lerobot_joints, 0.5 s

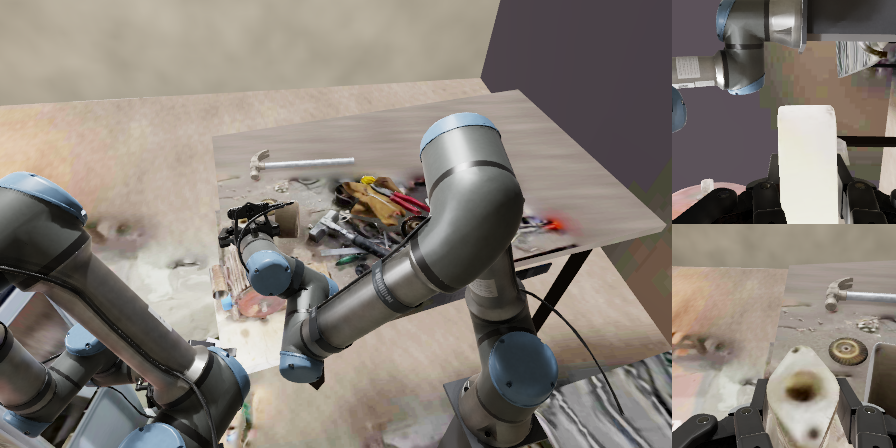R joints -16 -112 -120 2 35 48, 497 126 201, 89 12 -43, 10 -99 -7, 45. L joints -40 -125 -137 -98 59 268, 251 205 29, -15 -99 -1, -2 1 -100, 33. Camera -256 90 953, 67 -17 -72, -25 -97 0
{"right_j1.pos": -16.4, "right_j2.pos": -111.7, "right_j3.pos": -120.3, "right_j4.pos": 2.4, "right_j5.pos": 34.6, "right_j6.pos": 47.8, "right_grip.pos": 51, "left_j1.pos": -39.7, "left_j2.pos": -124.7, "left_j3.pos": -137.5, "left_j4.pos": -98.0, "left_j5.pos": 59.4, "left_j6.pos": 267.8, "left_grip.pos": 38}

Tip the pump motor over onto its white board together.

{"right_j1.pos": -15.7, "right_j2.pos": -112.3, "right_j3.pos": -121.2, "right_j4.pos": 4.8, "right_j5.pos": 32.9, "right_j6.pos": 47.0, "right_grip.pos": 6, "left_j1.pos": -39.9, "left_j2.pos": -125.8, "left_j3.pos": -137.2, "left_j4.pos": -97.6, "left_j5.pos": 59.4, "left_j6.pos": 269.2, "left_grip.pos": 0}
